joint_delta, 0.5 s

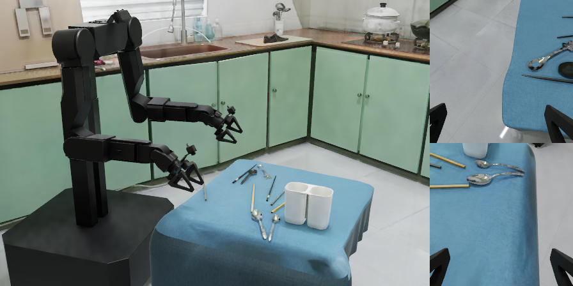R joints -5 9 0 -85 1 0 35, 603 -276 112, 82 -10 -56, -1 -99 17, 99. L joints 6 -8 0 86 -1 0 -35, 604 268 113, 83 9 -56, 0 -99 -15, 99. Torso joints 136. Base. Camera 1152 -1789 856, -28 90 -34, 95 30 0

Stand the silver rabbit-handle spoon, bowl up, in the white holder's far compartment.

R500503500484496497522501 L500498498517503502479500 T492
